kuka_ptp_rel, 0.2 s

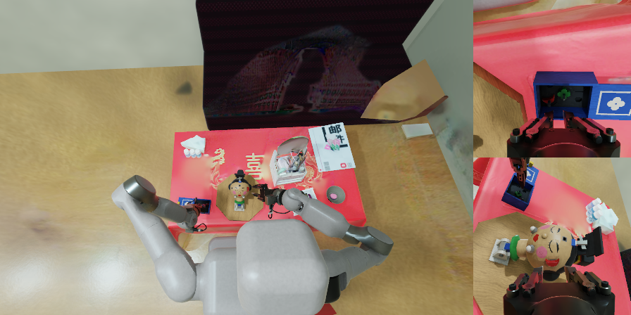R joints -39 38 -27 110 -10 -19 -31, 417 -46 201, 39 55 -74, 86 6 50, 34. L joints -26 -54 133 -104 53 26 20, 376 249 69, 42 -11 -90, 14 99 -5, 15. Camera 37 33 1491, 41 0 -91, -3 -100 -2

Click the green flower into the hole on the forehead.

R: GRIP(32.6)
L: PTP_REL {A1 0.85, A2 -0.36, A3 0.04, A4 -0.19, A5 0.15, A6 1.20, A7 1.71}
L: GRIP(13.8)
